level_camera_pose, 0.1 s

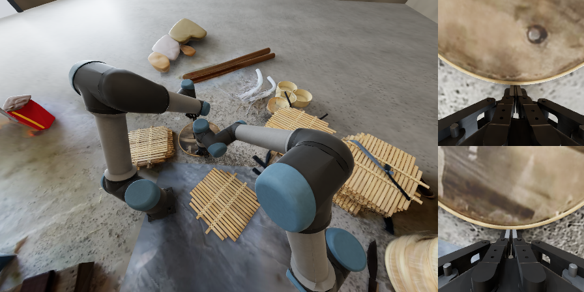R -84 768 418, 1 100 0, 95 -1 31, 1. L -187 768 730, 0 100 0, -95 0 -31, 1. Camera 792, 0 84 54, 100 1 0
R479692354501600500595499531001 L453692433500600500405500469001

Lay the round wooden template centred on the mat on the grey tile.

R478692355501600500595499531000 L454692432500600500405500469000
